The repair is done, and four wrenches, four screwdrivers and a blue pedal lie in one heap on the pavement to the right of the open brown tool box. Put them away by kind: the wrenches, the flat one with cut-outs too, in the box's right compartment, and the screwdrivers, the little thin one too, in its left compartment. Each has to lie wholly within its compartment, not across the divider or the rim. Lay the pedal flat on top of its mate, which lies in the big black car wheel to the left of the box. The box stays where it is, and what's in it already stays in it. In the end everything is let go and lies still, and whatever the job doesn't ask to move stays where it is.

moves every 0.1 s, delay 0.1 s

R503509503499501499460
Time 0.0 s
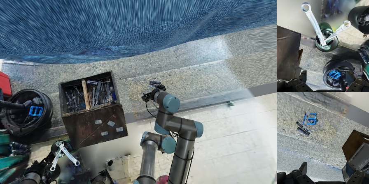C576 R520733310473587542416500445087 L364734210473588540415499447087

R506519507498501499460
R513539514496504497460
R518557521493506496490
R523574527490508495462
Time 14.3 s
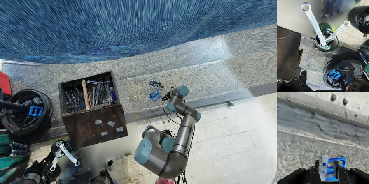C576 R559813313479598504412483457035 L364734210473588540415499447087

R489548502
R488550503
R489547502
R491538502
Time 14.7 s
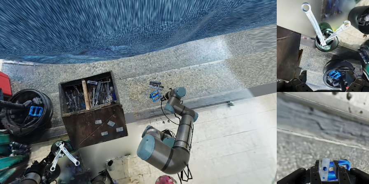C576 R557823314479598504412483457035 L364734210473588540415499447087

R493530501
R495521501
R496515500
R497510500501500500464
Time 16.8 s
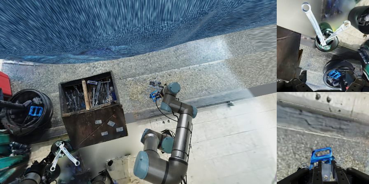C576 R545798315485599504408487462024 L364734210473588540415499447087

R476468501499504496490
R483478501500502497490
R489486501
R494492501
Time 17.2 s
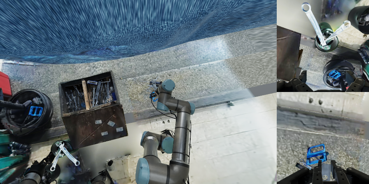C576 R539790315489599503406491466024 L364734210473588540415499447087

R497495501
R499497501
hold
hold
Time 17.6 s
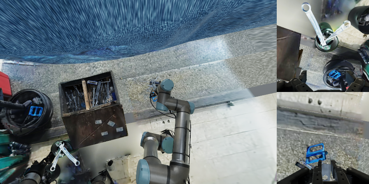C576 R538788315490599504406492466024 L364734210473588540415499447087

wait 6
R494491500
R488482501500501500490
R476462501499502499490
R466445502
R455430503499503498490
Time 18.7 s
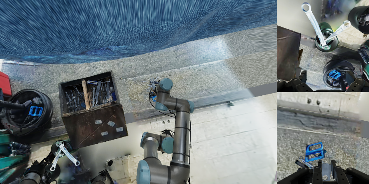C576 R535783315490599504406492467024 L364734210473588540415499447087

R447420503499503498490
R438418504499504498490
R430418504499504498490
R421425504499505498490
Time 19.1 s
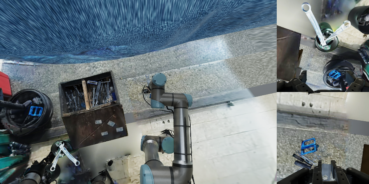C576 R523765317492600503405493469024 L364734210473588540415499447087

R413433505499505497490
R405446505498505497490
R399456506498505497490
R394470506498505497490
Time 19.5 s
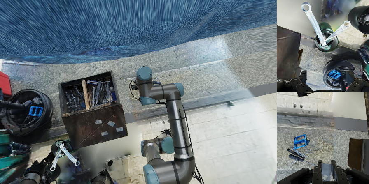C576 R500747318494600503404495474024 L364734210473588540415499447087

R391481507498505497490
R389490507498505497490
R388496507499505497490
R388499506499505497490
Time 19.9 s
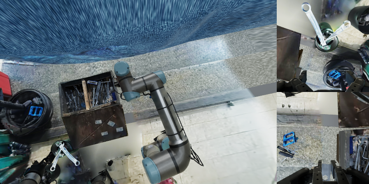C576 R477742320496600501403497477024 L364734210473588540415499447087

R387501506499504497490
R395502506499504497490
R402502505499503498490
R421502504499502498490
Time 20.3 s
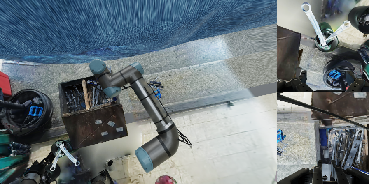C576 R450742322499600501402499481024 L364734210473588540415499447087

R436502503
R455502502
R468502502
R481502501
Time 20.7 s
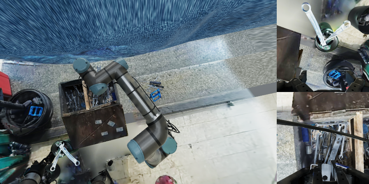C576 R433742323500600500402500482024 L364734210473588540415499447087

R489502501
R494502500
R497502500
R499502500
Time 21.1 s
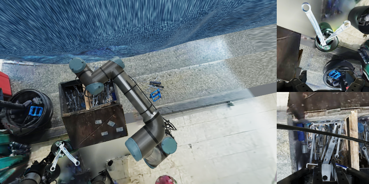C576 R430742323500600500402500482024 L364734210473588540415499447087

hold
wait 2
R504505491
R509509481501499500490
R518521461504495501490
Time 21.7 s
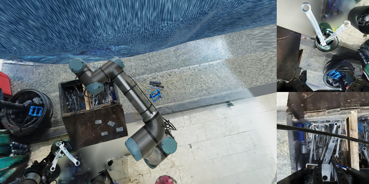C576 R430743322500600500402500482024 L364734210473588540415499447087

R526529444506492502490
R527547440506492502490
R527562442505494502490
R521566456504496501490
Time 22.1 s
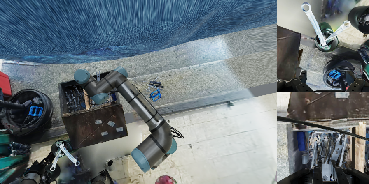C576 R435750311499600504403500477024 L364734210473588540415499447087

R515565470502498501490
R509552482
R505541491
R503528496501500500514
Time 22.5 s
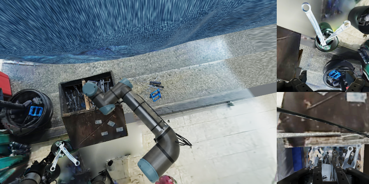C576 R439765303499600506403500475024 L364734210473588540415499447087

R501519498501500500511
R501511499500500500511
R501506499500500500511
R501503499500500500509
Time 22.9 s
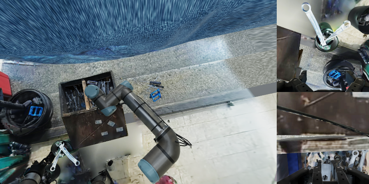C576 R439770302499600506403500475030 L364734210473588540415499447087

R500501500
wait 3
R500488499
R500476498
R505456498
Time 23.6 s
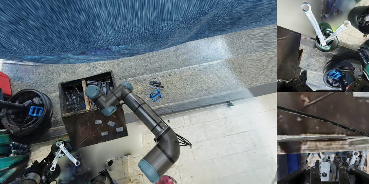C576 R439770302499600506403500475035 L364734210473588540415499447087

R509440498
R526439501501496500500
R542444506502493500500
R566459512504485500500
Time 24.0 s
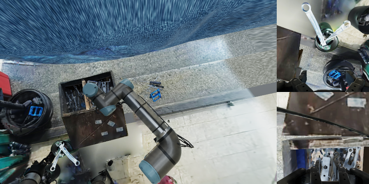C576 R443757302499600506404500474035 L364734210473588540415499447087

R585472517505478500500
R599488521507469500500
R607499523509463500500
R609512524510456502540
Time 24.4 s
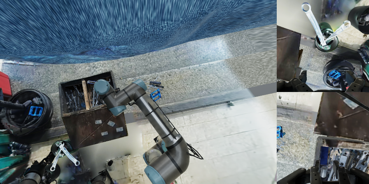C576 R460751306497599510409501458035 L364734210473588540415499447087

R610523523511452502540
R606536523512448504540
R603547521512446505540
R597559520512444507540
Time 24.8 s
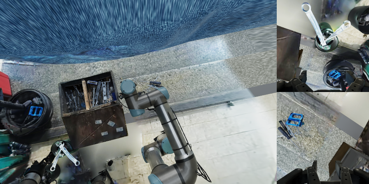C576 R486755312490598516431504428052 L364734210473588540415499447087

R593568519511442509528
R590577519511441510514
R589584518510439512513
R590590518509439513505
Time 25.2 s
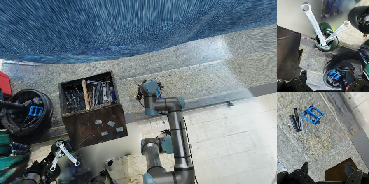C576 R506768317478596516466508406084 L364734210473588540415499447087

R591594518508438515500
R593598518506440515500
R596601518505441516500
R593599517503446515500
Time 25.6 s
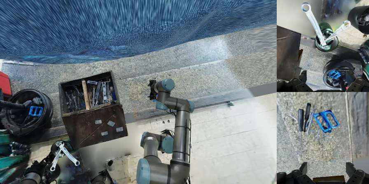C576 R524786321466594508506511401087 L364734210473588540415499447087

R590595515502452514500
R576581512502462512500
R561565509501472509500
R542545506501482506500
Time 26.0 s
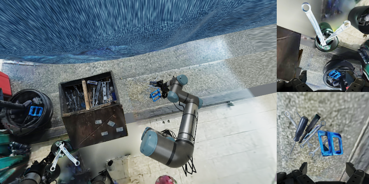C576 R544807325456589494542514410087 L364734210473588540415499447087

R528530504500489504500
R517518502500494502500
R510510501500496501500
R506505501
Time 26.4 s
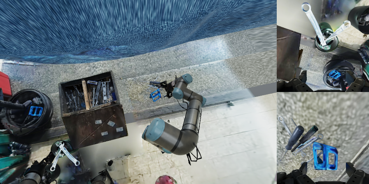C576 R552816327453588489551517416087 L364734210473588540415499447087

R503502501
hold
hold
hold
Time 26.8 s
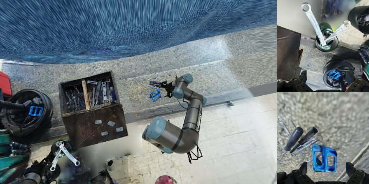C576 R553817327453588488553517417087 L364734210473588540415499447087

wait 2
R496509498
R491517497
R483531495
R476543494
R475544494
R476542494
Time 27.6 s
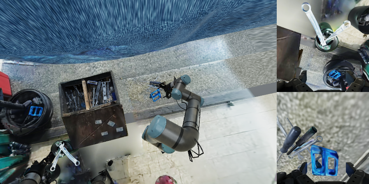C576 R550823326453588488553517417087 L364734210473588540415499447087

R481534495
R485527496
R489519497
R492514497
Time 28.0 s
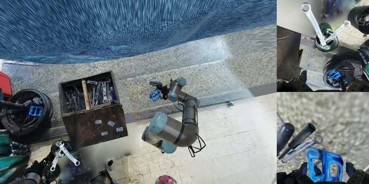C576 R545832325453588488553517417087 L364734210473588540415499447087

R495509498500500499460
R496505499500500499460
R498503499500500499460
R499502499
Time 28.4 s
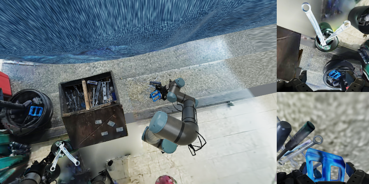C576 R544834325454588488553517417084 L364734210473588540415499447087

R499501499500500500460
R499501499500500500460
R499494499500500500460
R499487499
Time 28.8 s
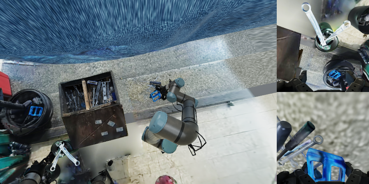C576 R544834325454588488553517417081 L364734210473588540415499447087

R499470499
R500454500
R494434500
R489418499
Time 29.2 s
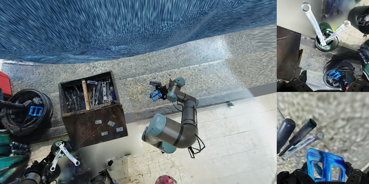C576 R543828324454588488553516417081 L364734210473588540415499447087

R476410498500498500490
R465406497500496500490
R459414496500494500490
R456423495500493500490
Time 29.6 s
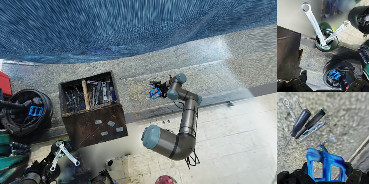C576 R539808324454588487554516417081 L364734210473588540415499447087

R461439495500494500490
R467452496500495500490
R475466497500497500490
R482476498
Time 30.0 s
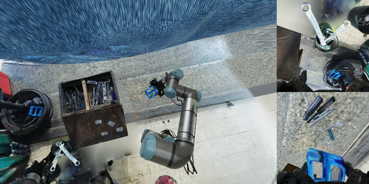C576 R530793323455588484558516420081 L364734210473588540415499447087

R488485499
R493491499
R496495500
R498497500
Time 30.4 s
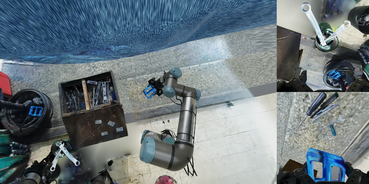C576 R526788323455588484559516421081 L364734210473588540415499447087

R499498500
R499498500
hold
hold
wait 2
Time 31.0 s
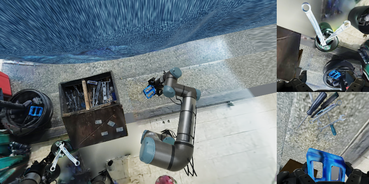C576 R526788323455588484559516421081 L364734210473588540415499447087

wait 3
R493493499500499499490 L509499507500501500500
R485486497500497498490 L517498514500503500500
R470469494499493495490 L536496528499506499500
R456455491498489493490 L552493541498510499500
R444442489498484489490 L567492552497514498500
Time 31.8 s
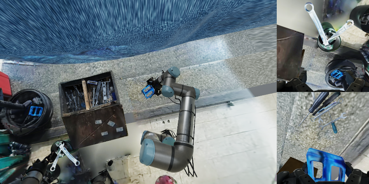C576 R521783322458589482562514423081 L370734214475588541414499450087

R435433487498481487490 L577491561496517498500
R435433487498481486490 L584491565496520498500
R437435487498482487490 L587491568495523498500
R448447489499486490490 L590493569495525498500
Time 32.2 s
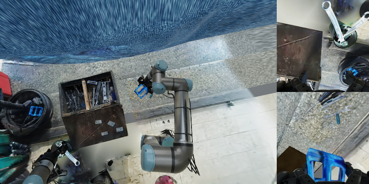C576 R508769320469592476573507432081 L385732227481589541408499461087

R458457491499490492490 L591494569494527498500
R470470493499494495490 L592496569494528498500
R479479495499496496490 L592498570493530499500
R487488497500498498490 L592499570493530499500
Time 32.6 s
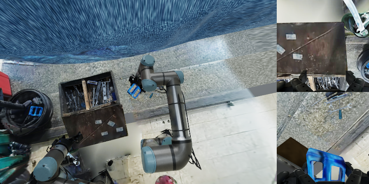C576 R497758317478594473579501439081 L407731244492591540402499482087

R493493499 L592501570493531500500
R497497500 L591503570493531500500
L591505570493531500500
L591507570493531501500
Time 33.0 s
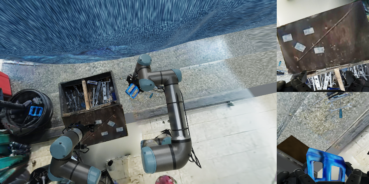C576 R495755317479594473580500440081 L428731261501594535400499507087

L591509570493530501500
L591511569494529501500
L591512569494528502500
L590514569495526502500
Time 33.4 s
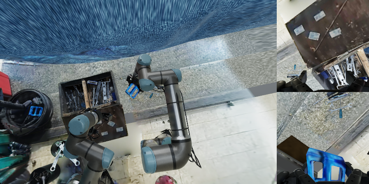C576 R495755317479594473580500440081 L452732280509596527406499534087

L590515569495525502500
L584515564495521502500
L578515559496518502500
L564513548497514501500
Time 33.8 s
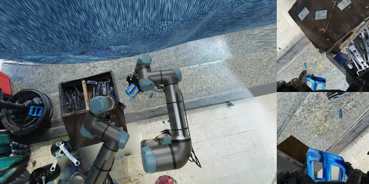C576 R495755317479594472580500440081 L471735294512597522414500550087

L551511539498510501500
L537508527499507501500
L526506519499505500500
L517504512499503500500
